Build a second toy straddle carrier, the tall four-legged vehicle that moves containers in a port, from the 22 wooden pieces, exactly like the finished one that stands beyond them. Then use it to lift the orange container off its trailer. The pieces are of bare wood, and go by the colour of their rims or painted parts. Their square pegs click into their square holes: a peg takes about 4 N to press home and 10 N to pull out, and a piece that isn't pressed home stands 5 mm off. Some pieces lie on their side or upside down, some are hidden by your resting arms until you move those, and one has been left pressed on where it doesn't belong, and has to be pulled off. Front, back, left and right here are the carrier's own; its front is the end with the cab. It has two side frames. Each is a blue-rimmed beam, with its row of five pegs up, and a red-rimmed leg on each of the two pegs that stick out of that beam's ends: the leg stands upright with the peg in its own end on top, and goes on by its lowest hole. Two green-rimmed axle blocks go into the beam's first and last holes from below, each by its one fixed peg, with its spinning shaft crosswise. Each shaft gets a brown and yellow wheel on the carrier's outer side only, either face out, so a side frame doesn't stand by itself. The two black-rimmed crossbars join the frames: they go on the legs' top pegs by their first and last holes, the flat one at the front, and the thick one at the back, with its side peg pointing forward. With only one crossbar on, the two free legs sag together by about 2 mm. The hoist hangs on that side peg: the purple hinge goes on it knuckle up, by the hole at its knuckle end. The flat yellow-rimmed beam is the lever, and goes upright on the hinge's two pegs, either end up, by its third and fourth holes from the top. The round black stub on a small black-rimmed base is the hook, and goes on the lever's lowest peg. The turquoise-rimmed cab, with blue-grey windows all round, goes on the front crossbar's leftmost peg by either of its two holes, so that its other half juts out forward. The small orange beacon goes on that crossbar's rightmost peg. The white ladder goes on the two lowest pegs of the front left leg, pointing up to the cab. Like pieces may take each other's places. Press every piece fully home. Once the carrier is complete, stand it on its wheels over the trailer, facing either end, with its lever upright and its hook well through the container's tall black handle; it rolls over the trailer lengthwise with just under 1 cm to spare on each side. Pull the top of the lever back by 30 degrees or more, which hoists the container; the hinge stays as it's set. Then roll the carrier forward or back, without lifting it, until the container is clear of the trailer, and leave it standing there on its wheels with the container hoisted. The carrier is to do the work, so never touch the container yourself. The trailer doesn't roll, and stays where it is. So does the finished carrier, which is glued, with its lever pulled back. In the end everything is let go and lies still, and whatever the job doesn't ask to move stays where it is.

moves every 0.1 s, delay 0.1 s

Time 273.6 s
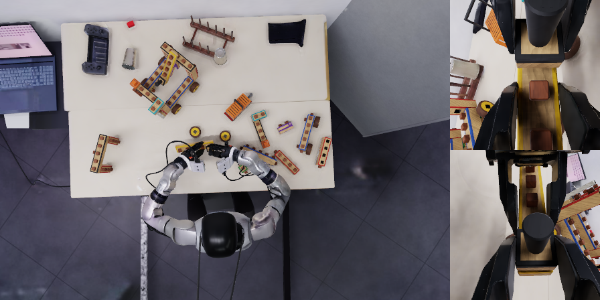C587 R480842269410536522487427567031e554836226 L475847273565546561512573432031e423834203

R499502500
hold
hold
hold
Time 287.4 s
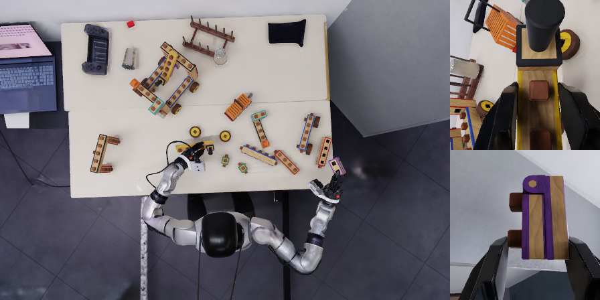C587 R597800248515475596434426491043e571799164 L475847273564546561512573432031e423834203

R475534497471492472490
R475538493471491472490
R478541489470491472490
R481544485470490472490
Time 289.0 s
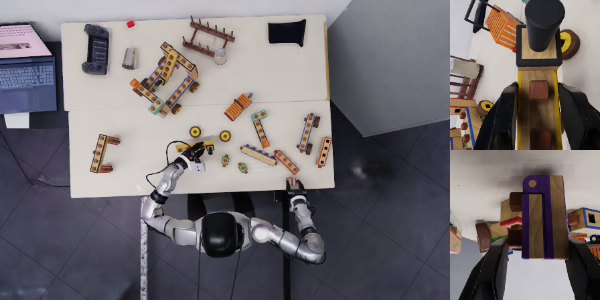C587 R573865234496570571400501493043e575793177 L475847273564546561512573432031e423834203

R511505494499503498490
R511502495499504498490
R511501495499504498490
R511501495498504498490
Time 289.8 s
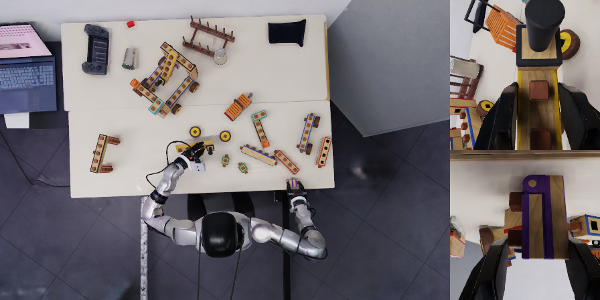C587 R573865233496570571400501493043e576793179 L475847273564546561512573432031e423834203

R504501498
R503501498
R502501498
R502501498
R501501498
hold
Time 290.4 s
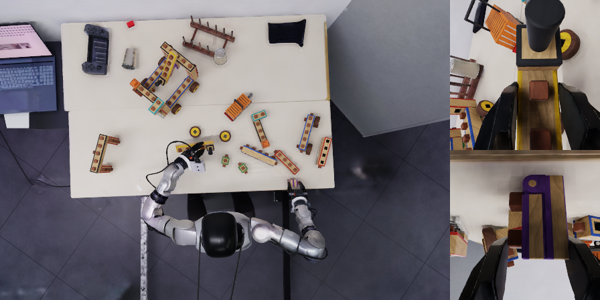C587 R574865233497570572400502494043e576792179 L475847273564546561512573432031e423834203

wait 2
R500501500499500500522
R500501500499500500522
R499500500500500500518
R495495506503499501500
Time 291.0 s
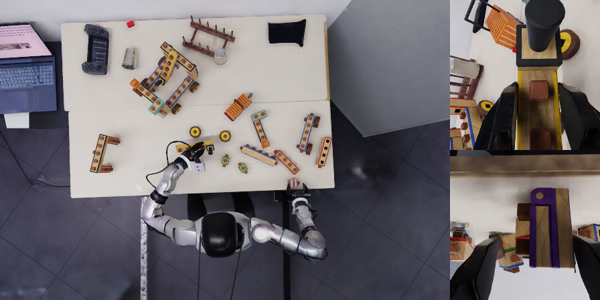C587 R576867231500572569400504496063e576792179 L475847273564546561512573432031e423834203

R496496505503499501500
R497497504
R498498503
R499495495
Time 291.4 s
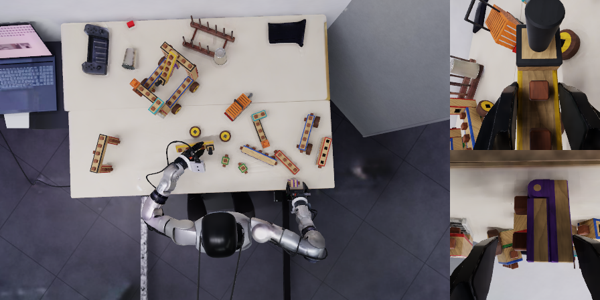C587 R575866232499571571400503496063e576792178 L475847273564546561512573432031e423834203

R499490490
R499480485500500501500
R498473484500501501500
R493466492498511503484e480464493
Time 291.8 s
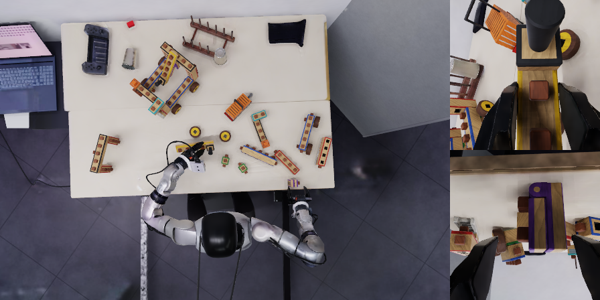C587 R576859225502573568400502501060e571784175 L475847273564546561512573432031e423834203

R487462501496521506484e476460499
R485465509495530509491
R485468512495533510500
R486479511493533511500
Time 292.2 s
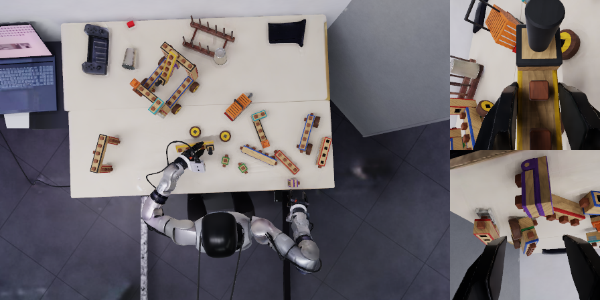C587 R572848226518578560407495535048e566779171 L475847273564546561512573432031e423834203

R488486507491534511500
R489495503490534512500e525565472
R488505493485534513500e531562502
R494513489482535512500
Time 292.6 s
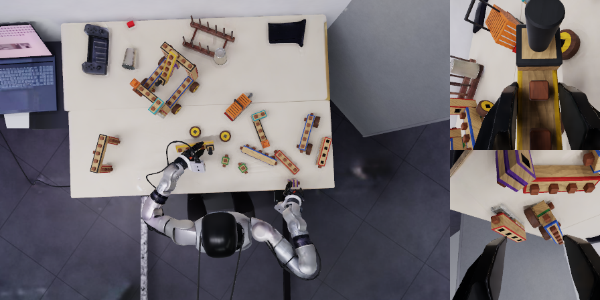C587 R570843232529582549426487566048e570788169 L475847273564546561512573432031e423834203

R496517490483536512500
R501523492485538511500
R503526497488539510500
R507530498490537508500
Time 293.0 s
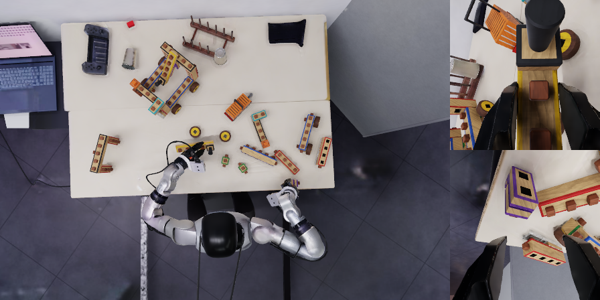C587 R568850231530593521459493591048e577794183 L475847273564546561512573432031e423834203

R510531499492534507500
R509525500494526505500
R507519500496519504500
R504510500498511502500
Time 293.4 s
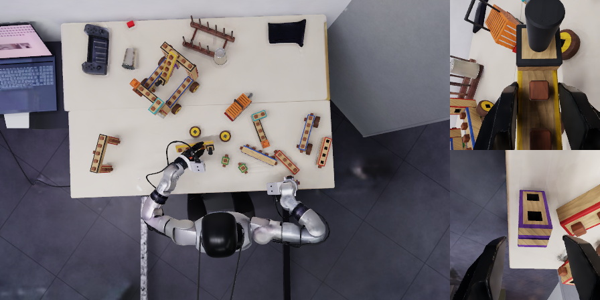C587 R570860231527596501492501600048e577793196 L475847273564546561512573432031e423834203

R502504501500505501500
R501500503
R500499504
R500499504
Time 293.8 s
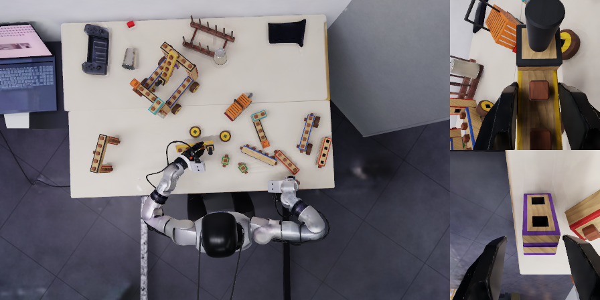C587 R571861230526597500495501600048e577793198 L475847273564546561512573432031e423834203

R500499503
R500499503
R500499502
hold
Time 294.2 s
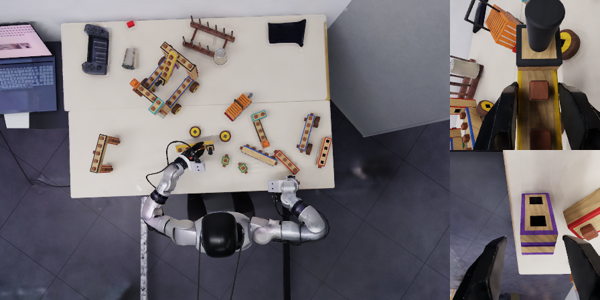C587 R571861231526597501495501600048e577793198 L475847273564546561512573432031e423834203

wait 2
R500503501
R501506502
R503514501
R505519500
